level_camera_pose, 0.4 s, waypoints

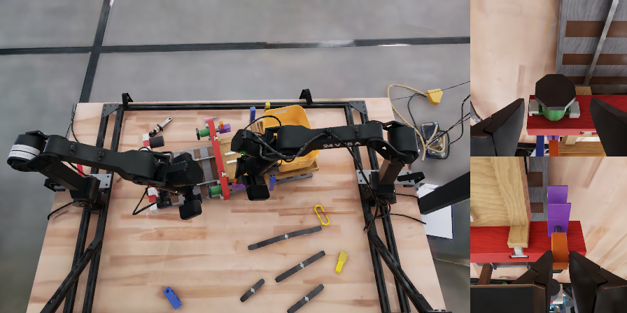R -4 872 335, -51 85 -12, 21 -1 -98, 11. L -111 890 311, 49 87 11, -22 0 98, 50. Camera 1017, -1 90 43, 100 1 0
R499718334449585488521499402011 L472723328549587511478500598050

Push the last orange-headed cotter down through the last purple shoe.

R499720334449585488521499402000
